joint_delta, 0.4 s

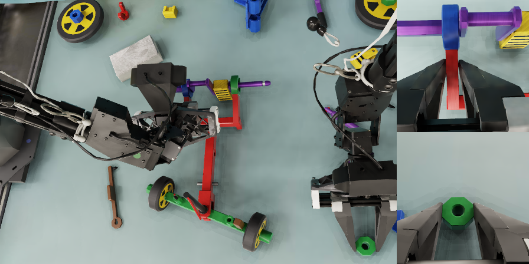R joints -4 17 61 77 63 -169, -165 -274 24, -87 -6 -49, -7 100 0, 27. L joints -10 30 7 42 70 -124, 56 35 41, 67 4 -74, 4 -100 -1, 10. Camera -244 -205 707, 34 29 -89, 10 -96 -27

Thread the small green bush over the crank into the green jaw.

R501453497469510550489 L500500500500500500490
